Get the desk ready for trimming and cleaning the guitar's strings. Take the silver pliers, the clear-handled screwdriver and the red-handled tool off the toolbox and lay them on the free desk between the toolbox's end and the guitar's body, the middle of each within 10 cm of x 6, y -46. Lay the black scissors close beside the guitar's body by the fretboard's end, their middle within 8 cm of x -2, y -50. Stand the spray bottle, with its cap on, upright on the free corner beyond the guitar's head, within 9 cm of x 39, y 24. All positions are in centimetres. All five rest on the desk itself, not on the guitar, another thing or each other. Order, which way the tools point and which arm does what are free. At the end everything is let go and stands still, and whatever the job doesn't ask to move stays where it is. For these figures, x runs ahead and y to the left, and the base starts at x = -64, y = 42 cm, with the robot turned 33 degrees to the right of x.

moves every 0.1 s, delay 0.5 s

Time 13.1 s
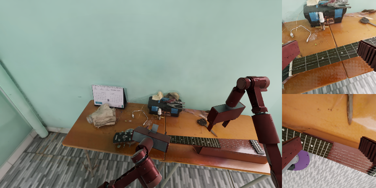C539 R606657365500600501597500526092e625629289 L521654359531560573592500461092e430646255 E500539

B520500504
B520500504
B520500504
B520500503
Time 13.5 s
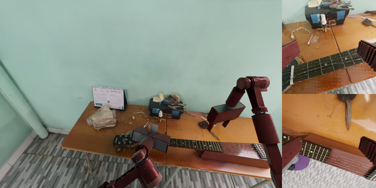C539 R607654368500600501596500527092e627626293 L522651361530560574593500462092e432643256 E500539

B520500503
B520500503
B520500504
B520499504
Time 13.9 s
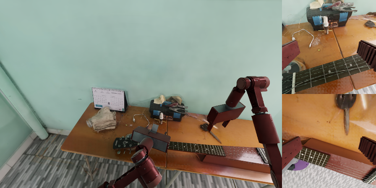C540 R606657366500600501596500528092e627628291 L521653358530560574593500463092e432646253 E500539

B520499504
B520499504
B520500504
B520500504
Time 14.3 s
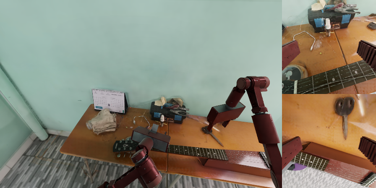C540 R605661367500600501596500528092e626633292 L520658360530560574593500463092e431650254 E500539

B520500504
B519500504
B519500503
B520500503
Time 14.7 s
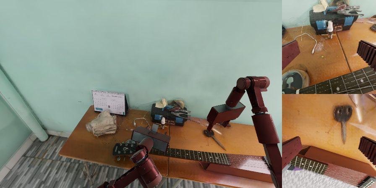C540 R606659367500600501596500528092e627630293 L521655360529560574593500463092e432647254 E500539

B515500503
B510500502
B506501501
hold
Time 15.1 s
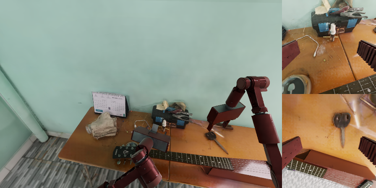C539 R605657367500600501596500528092e626628292 L520653360530560574593500463092e431645254 E500539

hold
hold
hold
L507506502e500498505
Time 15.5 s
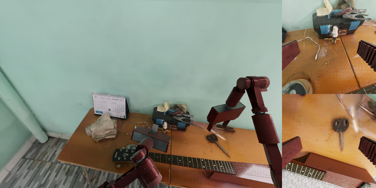C540 R606658366500600501596500527092e626629290 L521654359530560574592500462092e430646254 E500539

L524519508501502500500e500494518
L537535517501504500500e500488531
L536547527501503500500e500483539
L523549535e500480540
L507541536e500482534
L498526526500499500500e499488521
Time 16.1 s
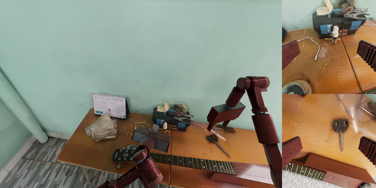C539 R602653369500600501596500527092e622624293 L524655364531560574592500461092e427639263 E500539

L498508511e500495509
L500501502
hold
hold
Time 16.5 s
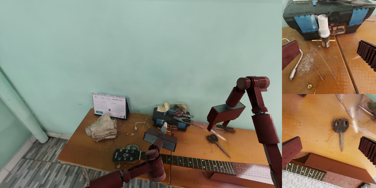C539 R602653368500600501596500527092e622624293 L531674378532560573592500460092e427633275 E500539

hold
L502501501500500500468
L505503502500500500468
L505503502500500501489
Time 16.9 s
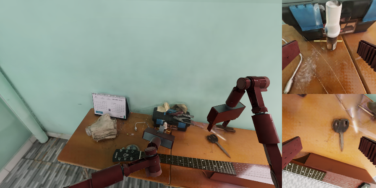C539 R602653368500600501596500527092e622624293 L530676380532560574592500461092e427631278 E500539

L505503502e499491513
L504504504e498490516
L503505506
L503504506
L501504505
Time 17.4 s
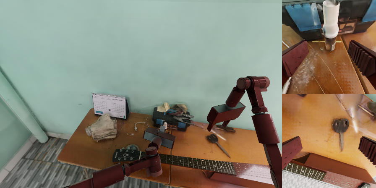C539 R602653368500600501596500527092e622624293 L532676380532560574592500460062e427630279 E500539

L502504504e498493511
L502504504e498491512
L501502505
L501503504
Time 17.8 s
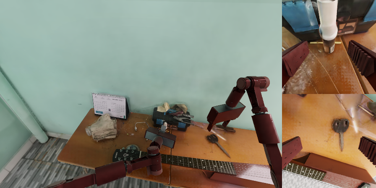C539 R602653368500600501596500527092e622624293 L533679383531560574592501461062e428627283 E500539

L502503503
L502502502e499494508
L502502502e498492510
L501502503
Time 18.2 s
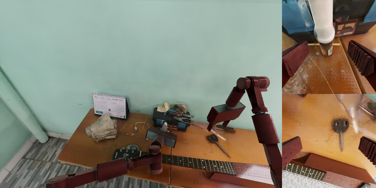C539 R602653368500600501596500527092e622624293 L534679384532560574592500460062e429625286 E500539

L500502503
L501502503
L502502503
L502502502e499493508
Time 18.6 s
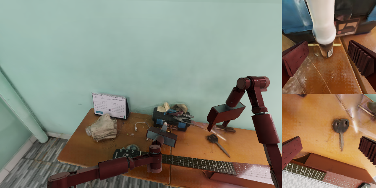C539 R602653368500600501596500527092e622624293 L535680385532560574592500460062e430623288 E500539

L501503502e498492510
L501502504
L501502504
hold
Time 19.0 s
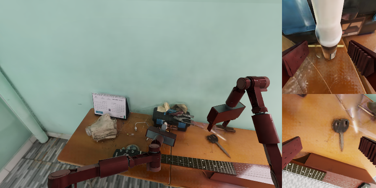C539 R602653368500600501596500527092e622624293 L535682387532560574592500460062e430621289 E500539

hold
Le497498504
Le497498504
hold
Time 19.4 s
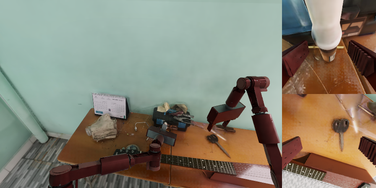C539 R602653368500600501596500527092e622624293 L535683388531560574592500460062e431619291 E500539

hold
hold
hold
L500500500500501500494
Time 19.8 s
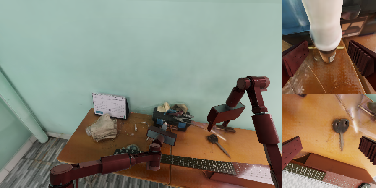C539 R602653368500600501596500527092e622624293 L536683388532560574592500460062e431619292 E500539

L500500500500501500494
L500500500500500500489
L500500500500500500489
L500500499500500500489
L500500500500500500489
L500500500500501500489
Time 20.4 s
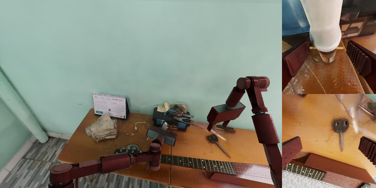C539 R602653368500600501596500527092e622624293 L536683388532560574592500460054e431619292 E500539

L500500500500500500489
L500501500500500500489
L501500499500500500489
L499500500500500500489
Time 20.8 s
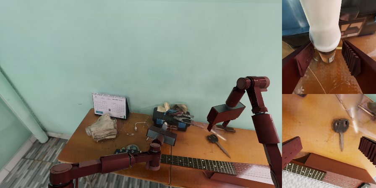C539 R602653368500600501596500527092e622624293 L536682388532560574592500460039e431619292 E500539

L500500500500500500489
L500501500500500500494
L501500499500500500494
L500495500500500500494
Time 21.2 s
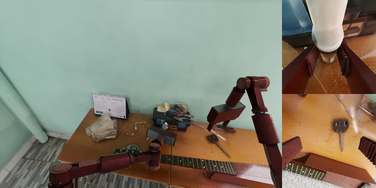C539 R602653368500600501596500527092e622624293 L536683388532560574592500460026e431619292 E500539

L500489500500500500504
L499488498
L497489497
L497489496e490495509
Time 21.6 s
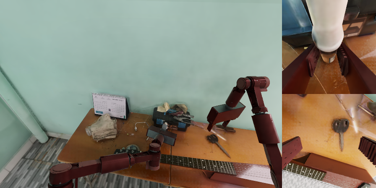C539 R602653368500600501596500527092e622624293 L536683388532560574592500460025e430618293 E500539

L496490495e489494510
L496491495
L495491494
L496490493
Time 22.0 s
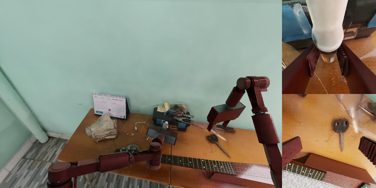C539 R602653368500600501596500527092e622624293 L536678387533559574591500460025e428618294 E500539

L496490494
L496490494
L495491494e491495507
L497495497e494495506
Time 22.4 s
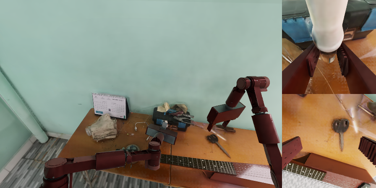C539 R602653368500600501596500527092e622624293 L534674384533559574591500460025e425617296 E500539

hold
hold
hold
L500501496499501499500e498503498
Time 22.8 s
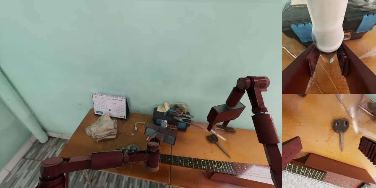C539 R602653368500600501596500527092e622624293 L533669382533559573591500460025e422617297 E500539

L497501487497502498500e491511492
L492501478495502497500e484521484
L485497472494502496500e477530474
L473492472494502495500e470536465
L458487477494501494500e465538456
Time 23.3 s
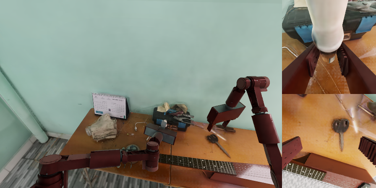C539 R602653368500600501596500527092e622624293 L532668382533559573591499459025e419618297 E500539

L440483483496499495500e462538447
L422479490499496496500e460534441
L405480494501494499500e460529436
L393481497502492501500e462522435
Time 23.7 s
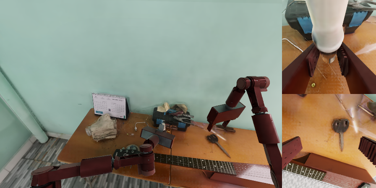C539 R602653368500600501596500527092e622624293 L524664369541563567589490455025e408629284 E500539

L391484494503492503500e465514437
L396485490504492506500e469508442
L409484489504493507500e475503452
L431489490503495506500e481500464
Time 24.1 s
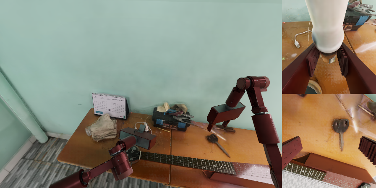C539 R602653369500600501596500527092e622624293 L494655365540561568590486459025e395641264 E500539

L460494493501497503500e489499479
L485499497e496500493
L497500499
hold
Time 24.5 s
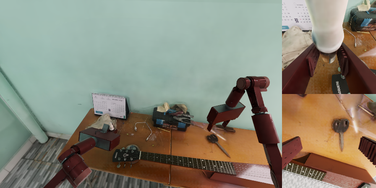C539 R602653369500600501596500527092e622624293 L450648360527560576595496469025e383646241 E500539

hold
hold
L497506501e503501493
L488522502e509503476
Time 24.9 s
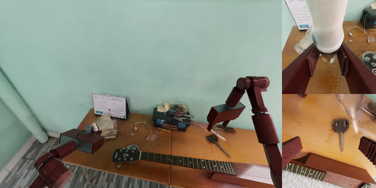C539 R602653369500600501596500527092e622624293 L439646359523560577596500472025e379646232 E500539

L475542501500500499500e514503457
L462556495e517500444
L455562487499497499500e519497442
L456557482499496500500e517494450
L470539484499497500500e511494467
L488517491e505497486
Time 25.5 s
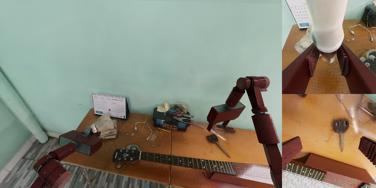C539 R602653368500600501596500527092e622624293 L431658359524559578596500470025e383646220 E500539

L498503498
hold
hold
hold
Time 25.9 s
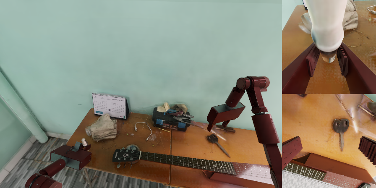C539 R602653369500600501596500527092e622624293 L416679352520560577597500475025e389646205 E500539

L500502500
L500503500
L500504500
L500504500
L500504500
L500502500
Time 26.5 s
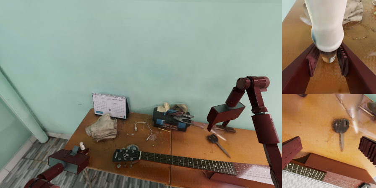C539 R602653369500600501596500527092e622624293 L416679352521560577597499475025e390645203 E500539

L500502500
L499503500
L499504500
L500504500500500501500
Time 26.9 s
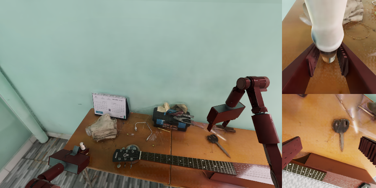C539 R602653369500600501596500527092e622624293 L416680352521560577597499475025e390645203 E500539

L500504500
hold
hold
hold
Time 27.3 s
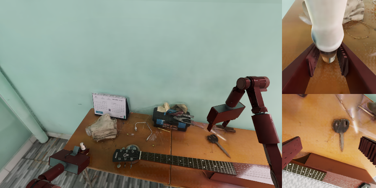C539 R602653369500600501596500527092e622624293 L416681352521560578597499475025e390645202 E500539

hold
hold
L500500500500500500535
L500500500500500500535
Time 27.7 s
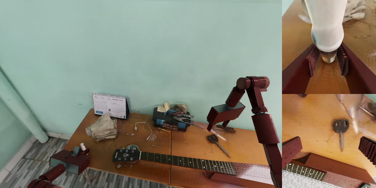C539 R602653369500600501596500527092e622624293 L416682352520560577597500475025e390645202 E500539

L500500500500500500515
hold
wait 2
L499496495
L498493491
